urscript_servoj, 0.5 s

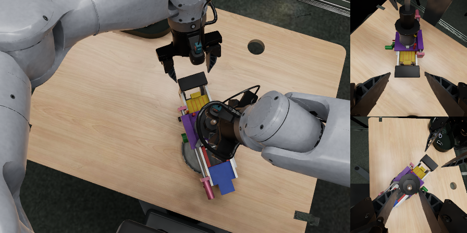R joints 0 -52 -32 -119 75 40 -10, 313 5 203, 18 36 -92, 98 -16 13, 42. L joints 20 -64 3 -60 -6 -22 -77, 426 99 162, -27 -22 -94, -62 79 0, 77. Camera 93 23 937, 27 9 -96, 33 -95 0
servoj([0.0025, -0.9093, -0.5638, -2.0778, 1.3169, 0.6953, -0.1726]) # right
rq_move(117) # right
servoj([0.3423, -1.1126, 0.0493, -1.0497, -0.1023, -0.3761, -1.3451]) # left
rq_move(5) # left

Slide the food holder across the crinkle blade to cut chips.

servoj([-0.0030, -0.9453, -0.5837, -2.0424, 1.3154, 0.6707, -0.1767]) # right
rq_move(114) # right
servoj([0.3351, -1.1235, 0.0946, -1.0422, -0.1002, -0.3798, -1.3018]) # left
rq_move(0) # left
